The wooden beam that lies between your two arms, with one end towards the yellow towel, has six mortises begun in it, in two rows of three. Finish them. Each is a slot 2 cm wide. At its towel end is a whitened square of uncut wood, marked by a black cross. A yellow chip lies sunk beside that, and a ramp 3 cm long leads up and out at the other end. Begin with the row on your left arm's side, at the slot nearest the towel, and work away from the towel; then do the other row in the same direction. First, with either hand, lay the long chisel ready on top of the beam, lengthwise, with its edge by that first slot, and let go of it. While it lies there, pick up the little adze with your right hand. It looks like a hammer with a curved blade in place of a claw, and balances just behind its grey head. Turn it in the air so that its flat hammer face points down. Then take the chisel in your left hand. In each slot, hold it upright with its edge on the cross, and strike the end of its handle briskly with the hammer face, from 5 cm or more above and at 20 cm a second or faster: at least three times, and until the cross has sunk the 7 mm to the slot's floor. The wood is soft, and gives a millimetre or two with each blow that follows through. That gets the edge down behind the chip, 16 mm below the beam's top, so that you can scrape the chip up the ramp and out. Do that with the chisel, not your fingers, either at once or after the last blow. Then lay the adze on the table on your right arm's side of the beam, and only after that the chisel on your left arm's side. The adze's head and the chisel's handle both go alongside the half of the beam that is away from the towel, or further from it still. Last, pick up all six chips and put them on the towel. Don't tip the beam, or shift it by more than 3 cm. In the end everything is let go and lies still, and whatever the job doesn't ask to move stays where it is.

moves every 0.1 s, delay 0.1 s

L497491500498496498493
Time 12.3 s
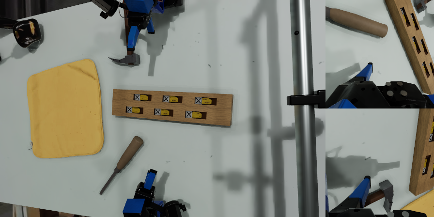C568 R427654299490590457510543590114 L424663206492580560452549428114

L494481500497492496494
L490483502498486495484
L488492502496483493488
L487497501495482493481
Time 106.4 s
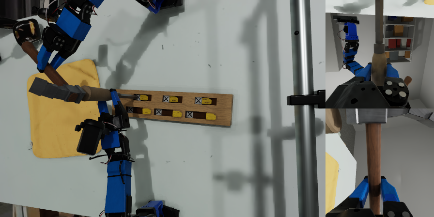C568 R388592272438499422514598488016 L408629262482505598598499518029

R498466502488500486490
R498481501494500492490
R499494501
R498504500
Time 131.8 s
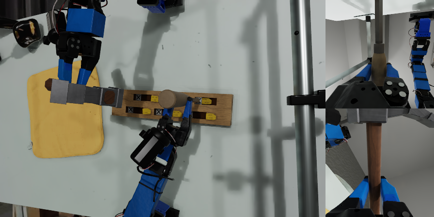C568 R423582256487499401533594495016 L459626258537506593593501463029

R514497494500494499490 L494505501
R514496495500494499490 L495506501499499501490
R513496496500495499490 L496508501497499501490
R510497496500496500490 L496507501497499501490
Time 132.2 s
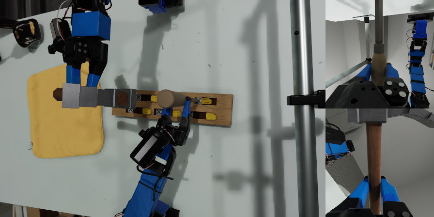C568 R428581254493499400534594497016 L459627258537506593593501463029

R509498497500497500490 L495506501
R508498497500497500490 L496507501
R505498498 L496510501497499501490
R502499500 L496510501496499501490
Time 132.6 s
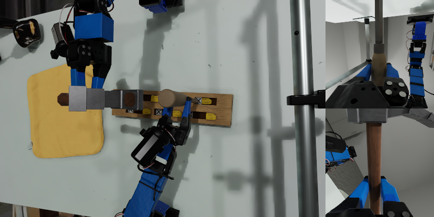C568 R431580252498499400534594498016 L459628258536507593593500463029

L496511501496499501490
L496510501496499501490
L496510501496499502490
R502499501 L496510501496499502490
R502499501 L496510501497499501490
L496510501496499501490
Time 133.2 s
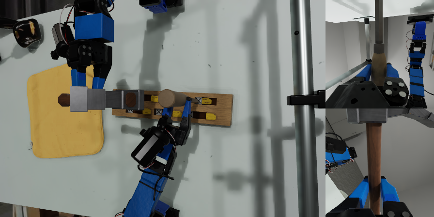C568 R431580252498499400534594499016 L459628258537507593593500463029

L496511501496499502490
L496509501497499501490
L497506501
L497504501
L497504501
L498503501
L498503501
L498503501
L498503501
L498502500
L499502500
L499502500
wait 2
R500514500500500508490
R501529501500501516490
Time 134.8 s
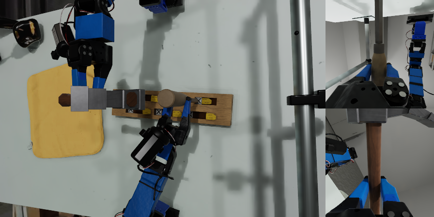C568 R431580253498498400532595498016 L458628258536507593593500464029

R502540498502501519490
R503540497502500519490
R504537495501500519490
R506537492501499520490
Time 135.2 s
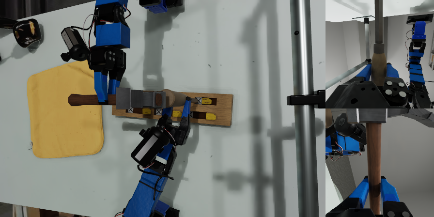C568 R433596252499497400502600497016 L458628258536506593593500464029

R502511498502500503490
R497491503506500486490
R495479503505500482490
R495466502499501481490 L501498500
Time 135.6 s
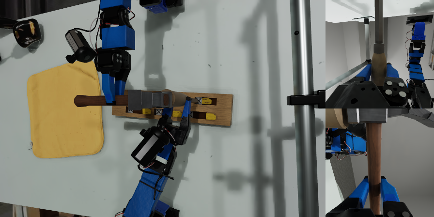C568 R433593253500500400512599500016 L458628258536507593593500464029

R497467499499500481490 L501498500
R499470497501499481490
R499498498501500498490
R499526498500502515490
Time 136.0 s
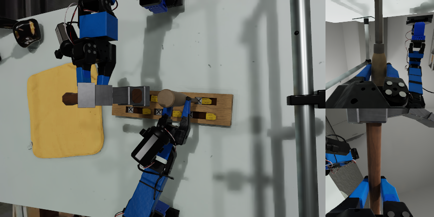C568 R432580254499494400531595494016 L458628258536507593593500464029

R500543496504502520490
R501543495503501519490
R503536496500500519490
R504537493501500520490
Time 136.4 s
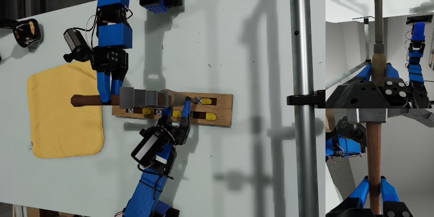C568 R433597252500497400502600497016 L458628258536507593593500464029

R500511498502500503490
R495494502507500486490
R495482501506500482490
R495468502500501481490
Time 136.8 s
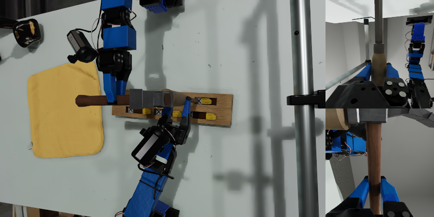C568 R433595253500500400511599500016 L458629258536507593593500464029

R497466500499500481490
R499470498501499481490
R499498497501500498490
R498526498500502515490
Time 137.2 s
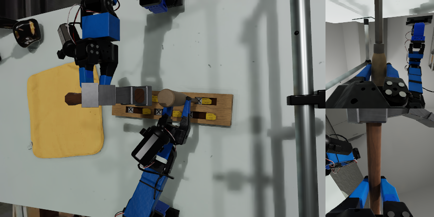C568 R433581254500494400531595495016 L458629258536507593593500464029

R500543496503502520490
R502542496503501519490
R503535496500500519490
R504537493501500520490
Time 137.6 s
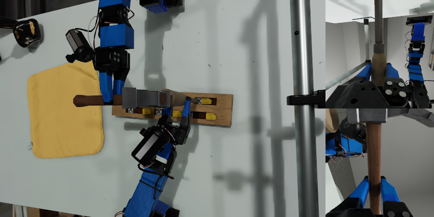C568 R433598252500497400502600497016 L458629258536507593593500464029

R500511498502500503490
R495495502508501487490
R494482502506500482490
R495470501500501481490
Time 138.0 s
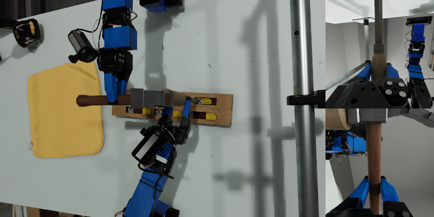C568 R433596253500501400512599501016 L458629258536508593593500464029

R497465500499500481490
R498470498501499481490
R499483498500500489490
R499497497
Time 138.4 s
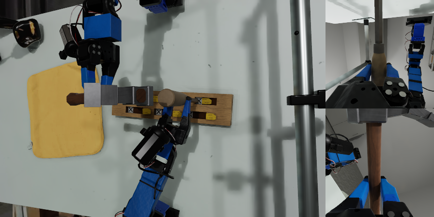C568 R432582254500496400535594496016 L458629258536508593593500464029

R499506496
R499505497
R499504497
R499504498
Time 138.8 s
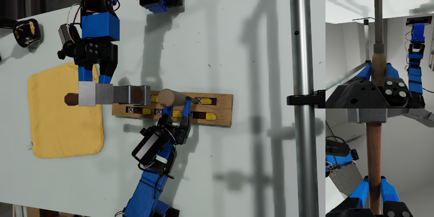C568 R432583253500497400535594497016 L458629258536508593593500464029

R499504498
R500503498
R500502499
hold
hold
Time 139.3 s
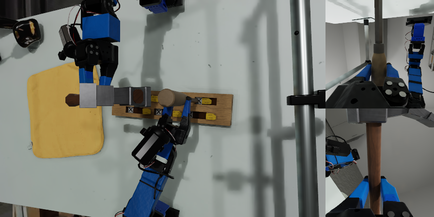C568 R432583253500498400535594498016 L458629258536508593593500464029

hold
R499514500500501509490 L499502500
R498528500500502517490 L499504500
R500535500501502520490 L500504500
R501531501499501520490 L500503500
R504530498498500520490 L500503500
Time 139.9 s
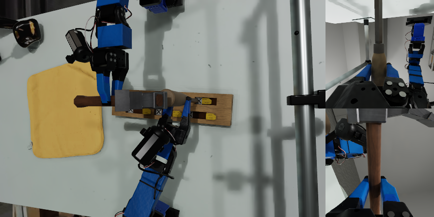C568 R433598252500500400510600500016 L458629258536507593593500464029

R505531495498499521490 L500503500
R501509499502500506490
R496493503507501490490
R495480503505500484490
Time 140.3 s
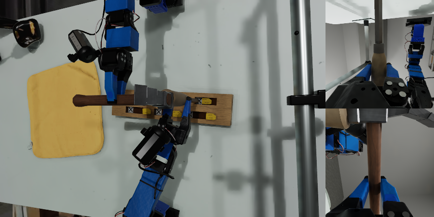C568 R433599253500497400502600497016 L458630258536508593593500464029

R496469502501500483490
R497459502496500481490
R498461501497500481490
R499493500499500499490
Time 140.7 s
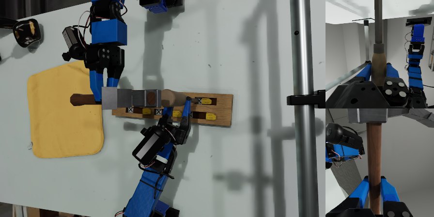C568 R432587253499501400531595501016 L458630258536508593593500464029

R500521501498501515490
R501536500501501520490
R502535500500501520490
R504529499497500520490
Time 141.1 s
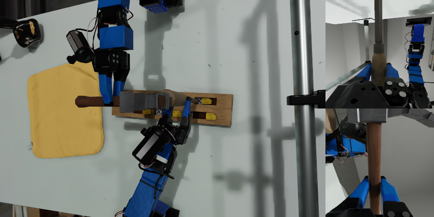C568 R433598252499501400510600501016 L458630258536508593593500464029

R506530495499499520490
R501511498503500504490
R496496502509500488490
R497497501507500491490
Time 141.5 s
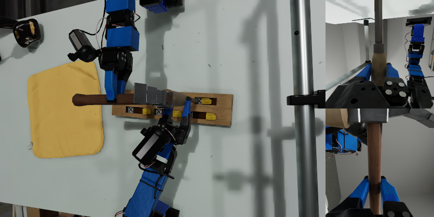C568 R433599253499496400502600496016 L458630258536508593593500464029

R498488500502500492490
R498479501500500488490
R498473502497500489490
R498483501497500495490
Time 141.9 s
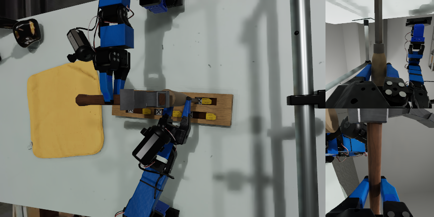C568 R432594253499500400516599500016 L458630258536508593593500464029

R499488500498500495490
R499487500499500494490
R499484501498500495490
R499487501499500495490
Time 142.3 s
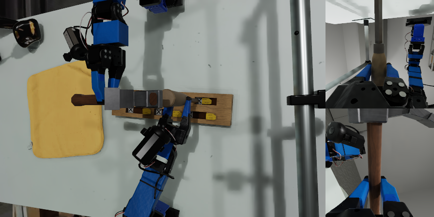C568 R432590253499500400523597500016 L458630258536508593593500464029

R499490500499500496490
R500489501498500496490
R499490501499500496490
R500489501499500496490
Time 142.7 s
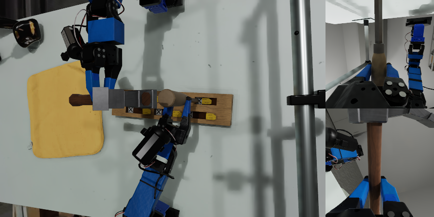C568 R432587253499500400529596500016 L458630258536508593593500464029

R500492500
R500495501
R500498501
R500497501
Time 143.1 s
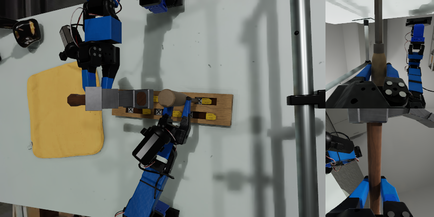C568 R432585253499500400532595500016 L458630258536508593593500464029

R500497501
R500498500
R500498500
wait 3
L504492499502501500490
L508484498505502499490
L506487498504502499490
L505490498503502499490
L506491498503502499490
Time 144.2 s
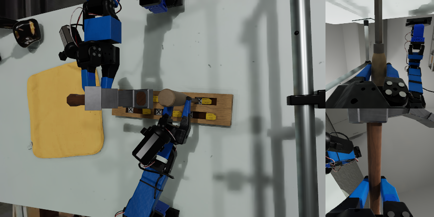C568 R432585253499500400532595499016 L458630258536508593593500464029

L506491498503502499490
L506490498503502499490
L506490498503502499490
L504491498503501499490
L503493498
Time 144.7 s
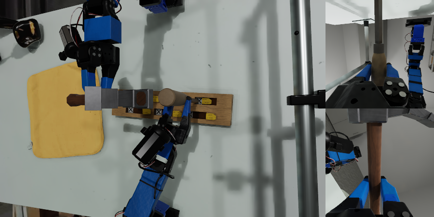C568 R432585253499500400532595499016 L458630259536509593593500464029

L503494499
L503495499
L501495499
L500496499
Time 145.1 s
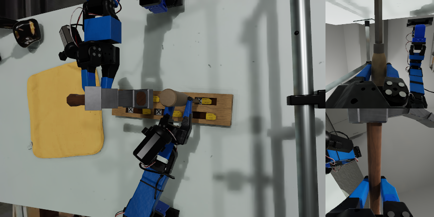C568 R432585253499500400532595499016 L459629258537508593593500463029

L500497500
hold
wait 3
R500511510507500502490 L505505500499501501490
R500523519514500504490 L510509499499503501490
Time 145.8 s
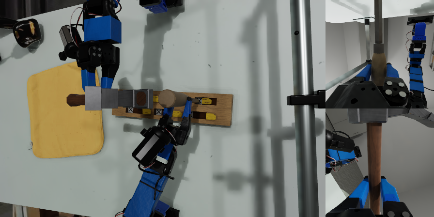C568 R432587254499503400532595503016 L459628258537507593593500463029

R499528523517500505490 L513509498500504500490
R499528523517500505490 L513506497501504500490
R499529522518499505490 L512499496502504499490
R499529521518499505490 L511493495503504498490
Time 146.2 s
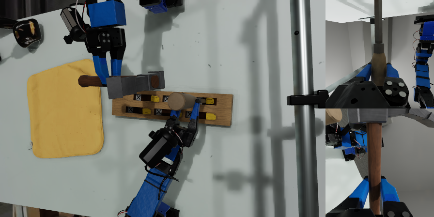C568 R432597262499525403527593524016 L464629257542505591591501458029

R498532519518499505490 L512493494503504498490
R498533518518499504490 L514491492504505498490
R499534516519499503490 L513492493504505497490
R499534514519498503490 L510493494504504497490
